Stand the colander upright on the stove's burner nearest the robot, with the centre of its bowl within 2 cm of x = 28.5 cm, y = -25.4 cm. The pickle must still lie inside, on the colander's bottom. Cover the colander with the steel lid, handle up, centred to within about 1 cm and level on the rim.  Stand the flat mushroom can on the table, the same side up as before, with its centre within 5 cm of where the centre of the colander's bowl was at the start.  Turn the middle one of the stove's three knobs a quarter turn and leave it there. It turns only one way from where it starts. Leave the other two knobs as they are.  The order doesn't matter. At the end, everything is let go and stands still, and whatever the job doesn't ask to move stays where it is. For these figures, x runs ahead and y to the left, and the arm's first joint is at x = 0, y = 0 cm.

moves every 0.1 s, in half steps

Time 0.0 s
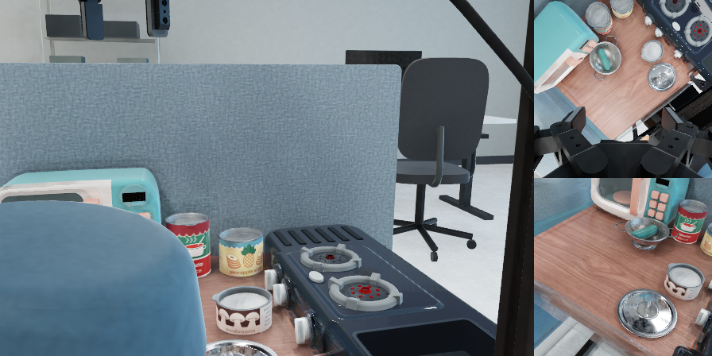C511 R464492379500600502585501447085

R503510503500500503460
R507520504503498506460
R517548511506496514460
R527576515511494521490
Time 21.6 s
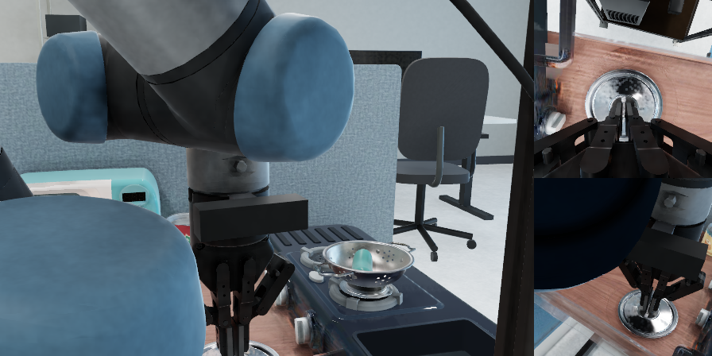C511 R492567360501600500406501466004

R500450500499486501496
R504422504499472501496
R509386508500446500496
R512356511500424500496
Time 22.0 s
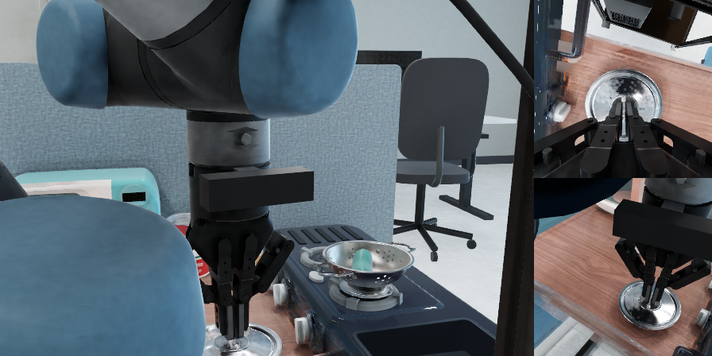C511 R492560360500600500410500456004

R522348521500410500496
R532348527500402500496
R558378549500404500496
R581408568501408501496
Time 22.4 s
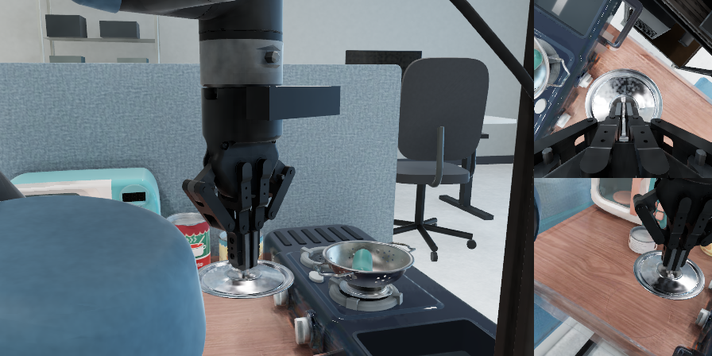C511 R496543364500600499434500425004

R600442583501418501496
R610468593500428500496
R606486589500440500496
R596494582501450499496
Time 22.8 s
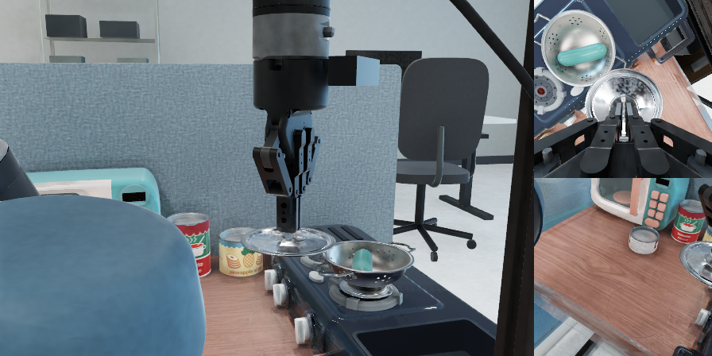C511 R508538374500600499460499408004

R576498563501462499496
R557498548501472499496
R538498533500482500496
R523496519500490500496
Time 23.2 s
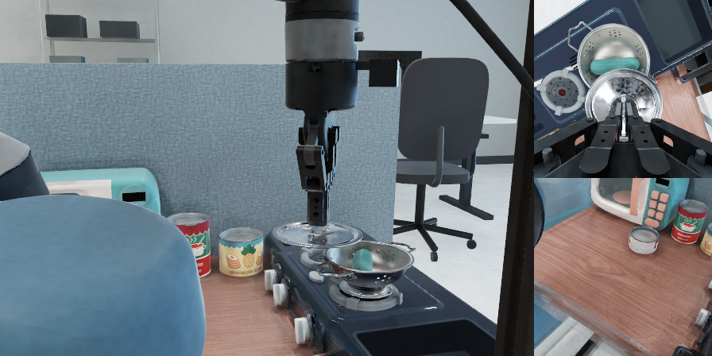C511 R515539380500600500473500404004

R513496512
R507494507
R506494505
R504494504
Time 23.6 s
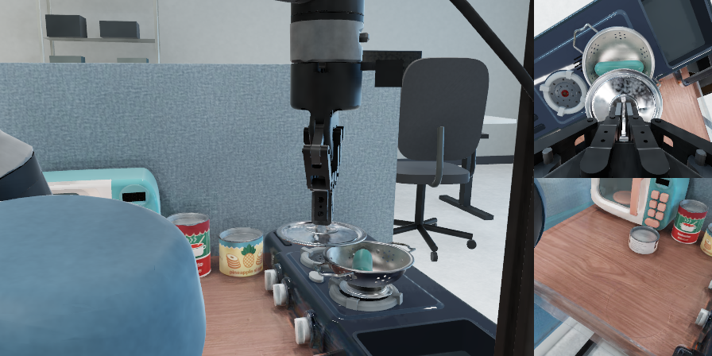C511 R516539381500600499474499403004

R503494503
R501496501
hold
hold
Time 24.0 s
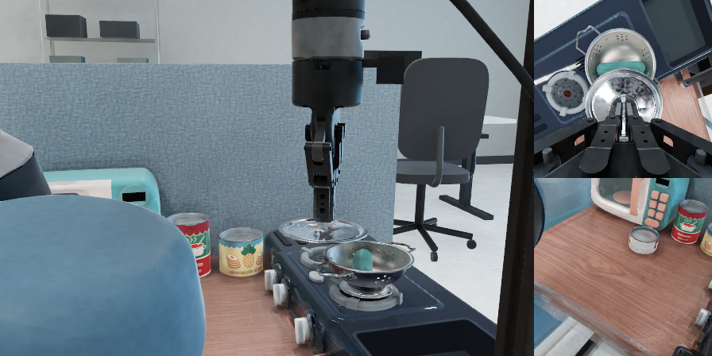C511 R516538381500600500474500403004

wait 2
R513502498
R527502495
R558508491
R583516487
R579528489
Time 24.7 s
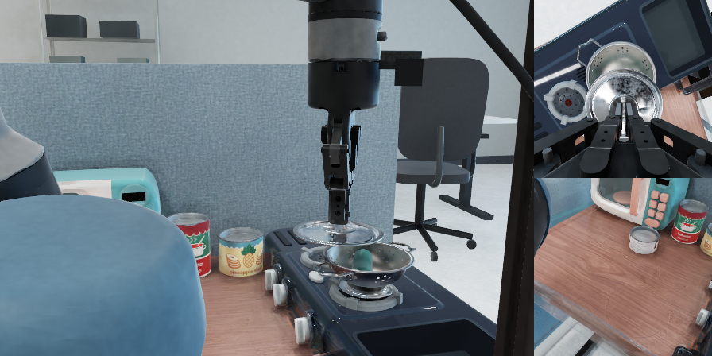C511 R522539380500600500474500403004

R566538491
R544540494
R525538496
R511530497500500500516
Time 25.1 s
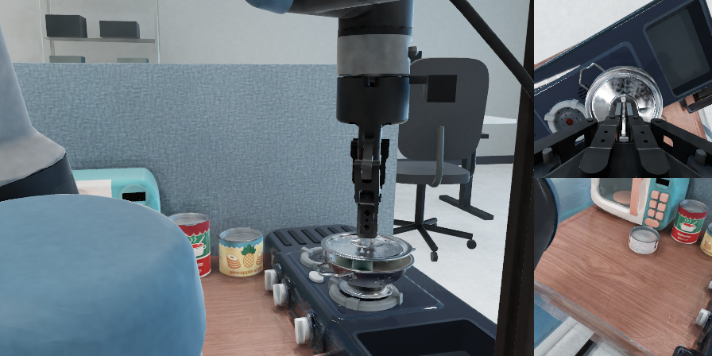C511 R529543379500600500474500403004

R503520497500500500516
R500514497500500500516
R499510499500500500516
R497508497500500500505
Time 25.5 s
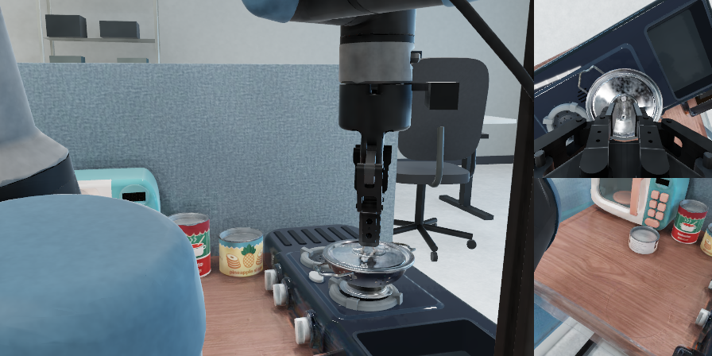C511 R529544379501600500474500403020

R497506497
R497506497
R499504499
hold
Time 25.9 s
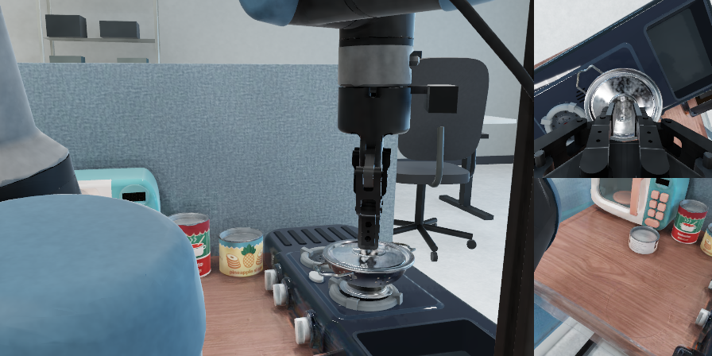C511 R529545379500600500474500403019

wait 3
R500488500
R500478500
R490468507500496497481
R481462515500490494481
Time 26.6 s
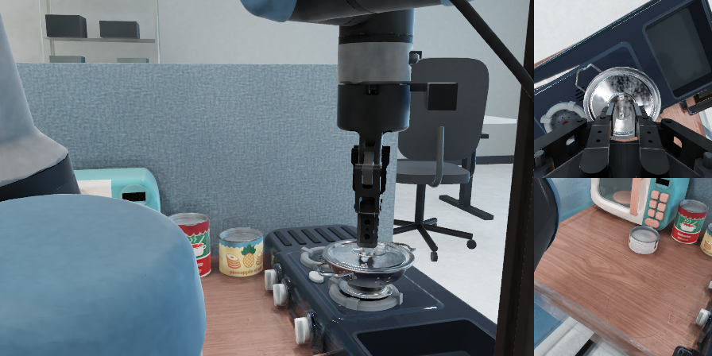C511 R528543379500600500474500403019

R453472535501478487481
R427484552501466482490
R396502573501452473494
R373518586500440467500
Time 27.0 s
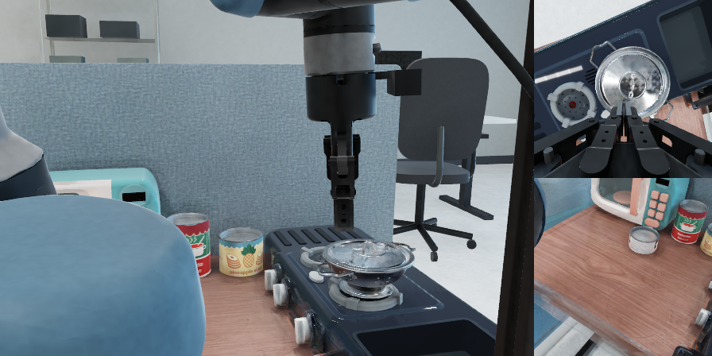C511 R521542384507600500487501401001

R366542588500440467500
R367564583499442469500
R383586572501450473499
R400602560501458479499
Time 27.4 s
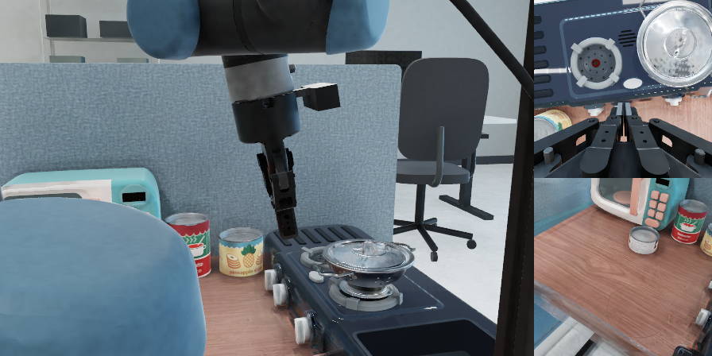C511 R506549395520598503511501401001

R428604542501470484499
R450602530500478489499
R469582518501488493499
R485564510501492496499
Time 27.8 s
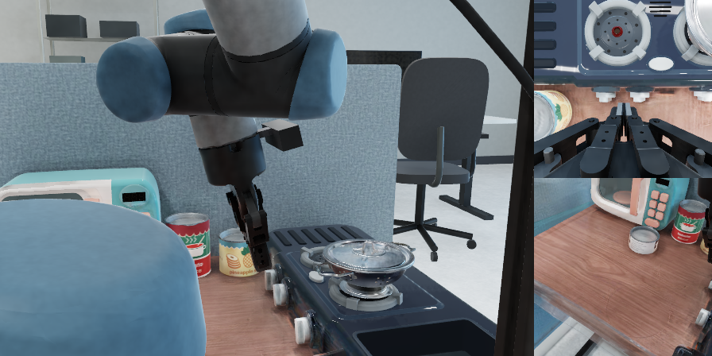C511 R499560399525597505522500402001

R493542504
R497526503
R499514501
R499506501
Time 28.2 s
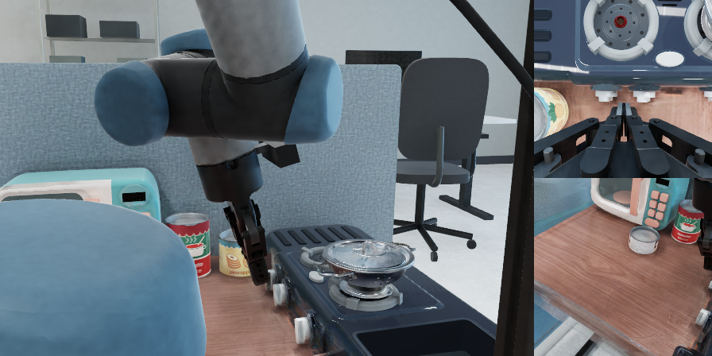C511 R498564399525597506523500403001

hold
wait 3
R503504500
R507508501
R508508497
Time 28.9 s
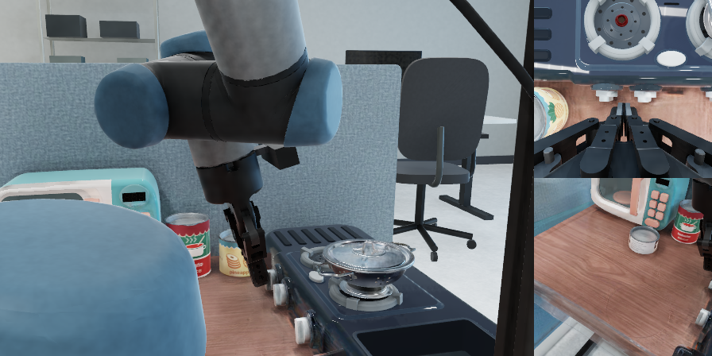C511 R498565399525597506523500403001

R508506491
R508502486
R508496480
R508492477
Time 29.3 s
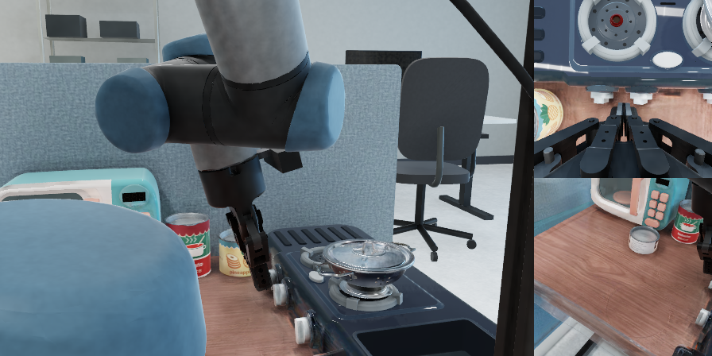C511 R499566398525597506524500403001

R508490477
R506490479
R506492479
R506494481
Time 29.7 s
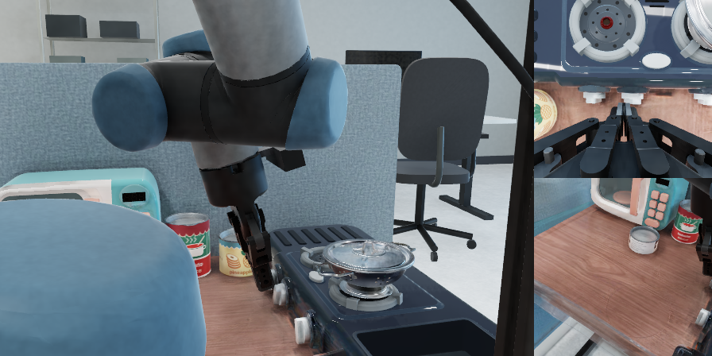C511 R500565395525597506524500403001

R505498483
R505498489
R504498493
R503498497
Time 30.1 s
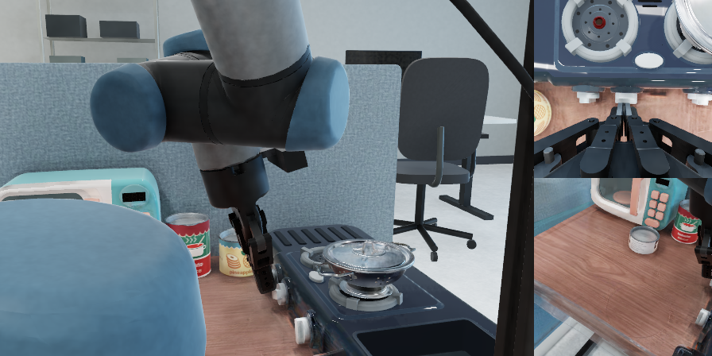C511 R500565394525597506524500403001

R503498497
hold
hold
hold
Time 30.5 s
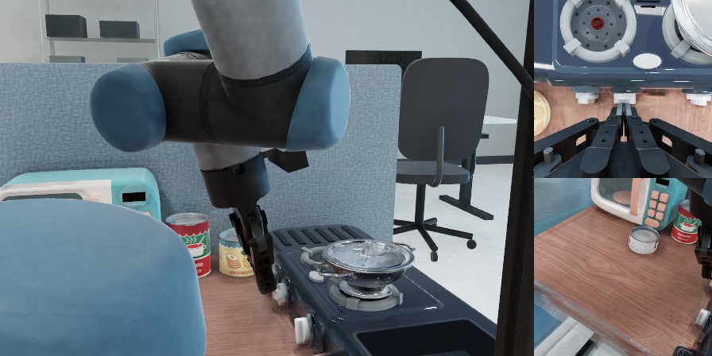C511 R500565393525597506523500403001

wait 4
R494492503
R489482503
R476462499
R466444495
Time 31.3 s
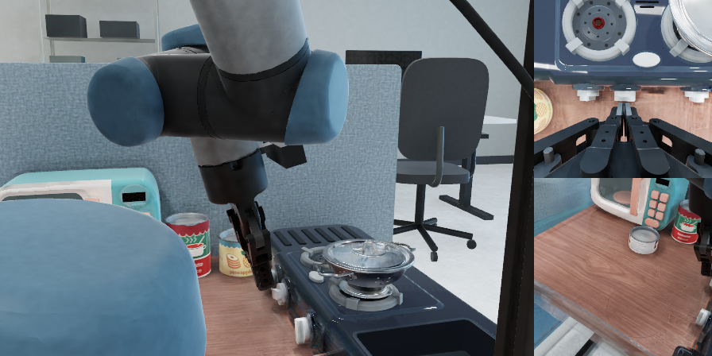C511 R499563393525597506523500403001

R447424480502500486540
R432408467506500473540
R431412457510500457540
R435420450513500449540
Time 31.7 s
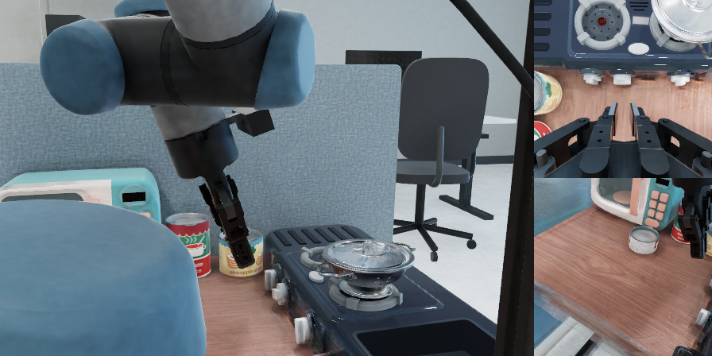C511 R492553390534594508523500403023

R446440455511500453540
R461456463510500460540
R474472475508500474540
R485484486504500484540
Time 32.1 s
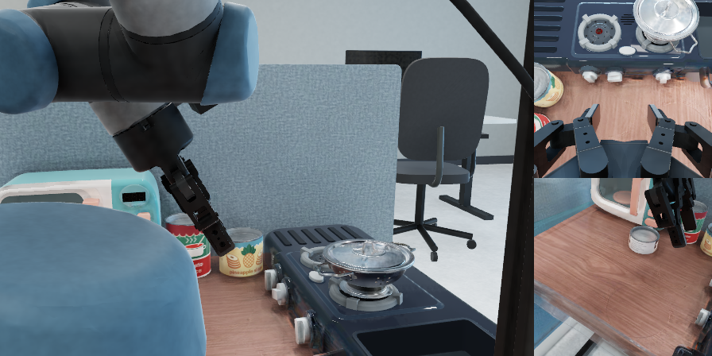C511 R487547385549586512523500403061

R491492492503500491531
R496496496501500496516
hold
hold
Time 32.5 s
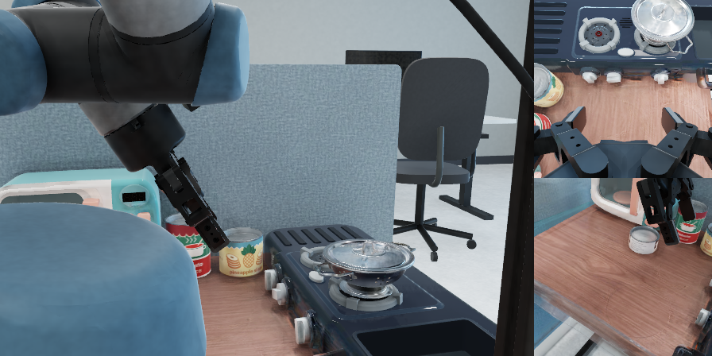C511 R486546385552585512523500403084

hold
hold
hold
hold
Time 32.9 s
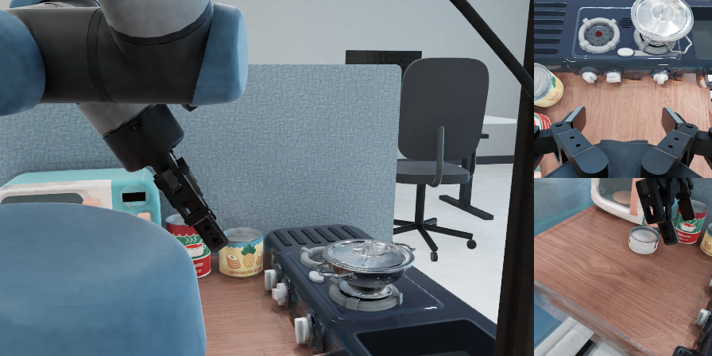C511 R486546385552585512523500403085

hold
hold
hold
hold
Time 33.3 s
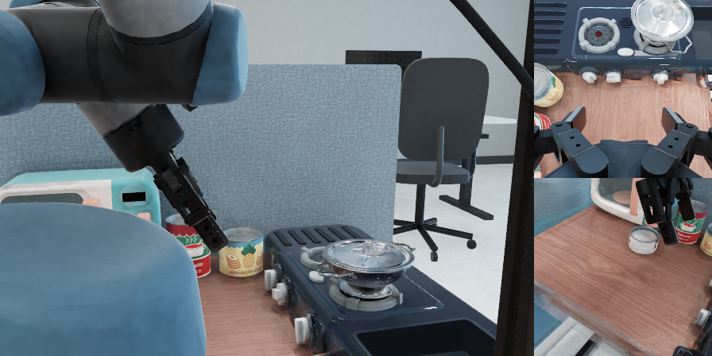C511 R486546385552585512523500403085

hold
hold
hold
hold
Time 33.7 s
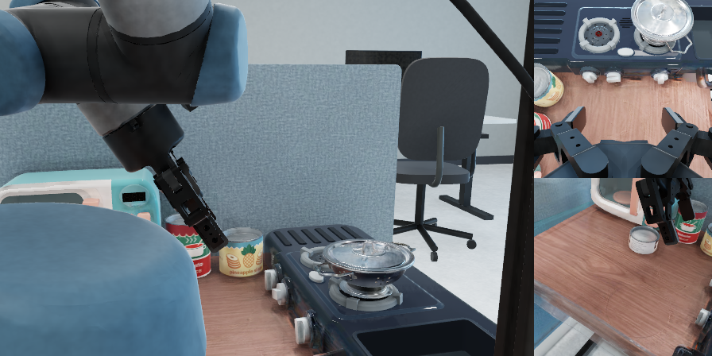C511 R486546385552585512523500403085

done
